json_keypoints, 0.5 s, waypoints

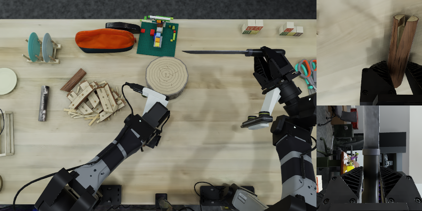R 443 -279 275, 87 50 -1, 2 -1 100, 28. L 216 62 15, -2 1 -100, -39 -92 0, 32. Camera 177 10 870, 19 0 -98, 1 -100 0
{"right": {"points": [339.1, -339.1, 276.5, 442.7, -279.1, 250.6, 443.6, -279.5, 299.1]}, "left": {"points": [218.6, 60.7, 135.3, 206.2, 38.1, 15.3, 226.4, 85.5, 15.4]}}

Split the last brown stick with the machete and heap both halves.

{"right": {"points": [339.2, -339.1, 276.2, 443.1, -279.2, 264.8, 443.4, -279.4, 284.8]}, "left": {"points": [223.6, 70.1, 187.4, 223.0, 48.8, 68.9, 230.8, 67.1, 67.2]}}
